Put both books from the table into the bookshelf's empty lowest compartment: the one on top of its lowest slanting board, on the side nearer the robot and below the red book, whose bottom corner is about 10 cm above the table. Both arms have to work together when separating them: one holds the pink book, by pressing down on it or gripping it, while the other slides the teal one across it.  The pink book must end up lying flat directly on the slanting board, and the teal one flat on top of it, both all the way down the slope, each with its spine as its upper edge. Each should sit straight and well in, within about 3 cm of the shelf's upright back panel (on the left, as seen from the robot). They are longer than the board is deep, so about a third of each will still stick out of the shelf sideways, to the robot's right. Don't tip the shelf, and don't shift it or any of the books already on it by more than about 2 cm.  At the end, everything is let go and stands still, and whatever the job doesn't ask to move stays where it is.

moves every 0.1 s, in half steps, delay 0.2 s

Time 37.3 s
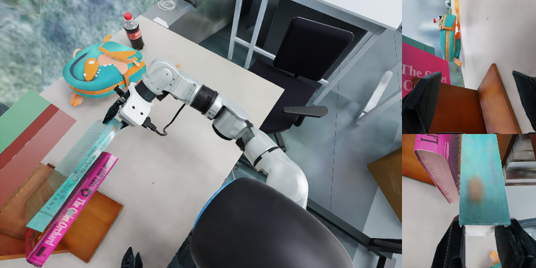C565 R446614306424545453437430534025e518609309 L460651241493524597501597476067e489620171

R480518464
R488512475503496500519
R495506486503498500519
R499502493503498500513
R500504494
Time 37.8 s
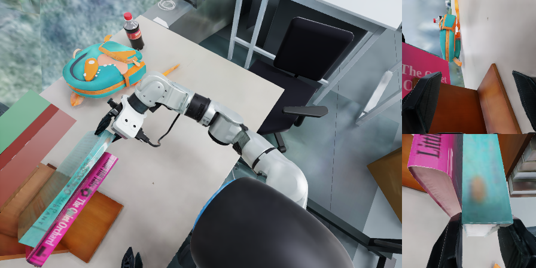C565 R442617301424543451438429534035e516611308 L460651241493524597501597476067e489620171

R500504494
R500504494
R500504494
R512498510
R523494525
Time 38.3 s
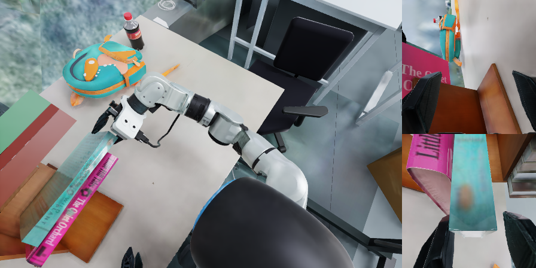C565 R442617301424543451438429534042e516611308 L460651241493524597501597476067e489620171

R531488537
R532484538
R522488523496498501466
R508492509496498501466
R501492499499498501480
